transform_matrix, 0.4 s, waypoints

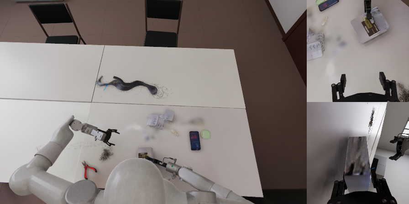R 233 -2 48, 35 87 -35, -1 37 93, 47. L 338 221 126, -11 -77 -63, -92 32 -22, 70. Camera 59 -44 1232, 45 2 -90, 4 -100 -1
right matrix: -0.935 -0.013 0.353 0.233 0.323 0.374 0.869 -0.002 -0.143 0.927 -0.345 0.048; gripper: 0.047
left matrix: -0.369 -0.923 -0.113 0.338 -0.553 0.315 -0.771 0.221 0.747 -0.222 -0.626 0.126; gripper: 0.070

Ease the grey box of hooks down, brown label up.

right matrix: -0.934 0.062 0.351 0.234 0.345 0.412 0.843 -0.005 -0.092 0.909 -0.406 0.046; gripper: 0.070
left matrix: -0.368 -0.923 -0.114 0.338 -0.553 0.316 -0.771 0.221 0.747 -0.221 -0.626 0.126; gripper: 0.071
